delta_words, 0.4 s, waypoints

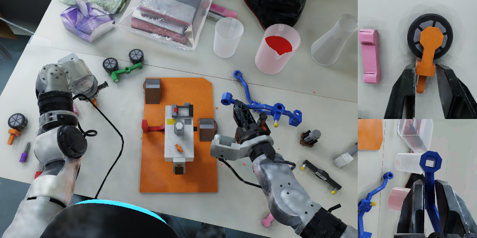R 128 527 245, -27 22 94, -5 -98 21, 10. L -244 658 334, -14 97 21, 84 1 55, 18. Camera 682, 0 93 37, 100 0 0

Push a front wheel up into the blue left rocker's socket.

R left 42 up 41 away 11 tipaway 33 ccw 16 tipright 35 close 10 L right 0 close 15
